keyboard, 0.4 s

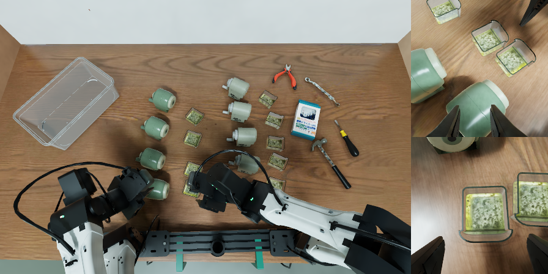R -21 735 98, -60 78 16, 26 1 97, 66. L -176 669 99, 52 73 45, 66 0 -76, 25. Camera 795, -1 94 35, 100 1 0

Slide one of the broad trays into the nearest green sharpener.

R> a4 f21 s1 k1 l1 x1 L> f14 w5
